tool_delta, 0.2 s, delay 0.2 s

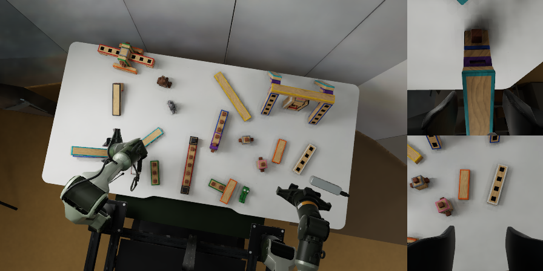R 308 1055 -50, 12 90 42, 95 2 -31, 46. L -356 1206 67, -65 76 1, -3 -1 -100, 49. Camera 1295, 0 99 11, 100 0 0

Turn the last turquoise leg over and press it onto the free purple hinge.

R500500500500500500501 L512493466500508493499
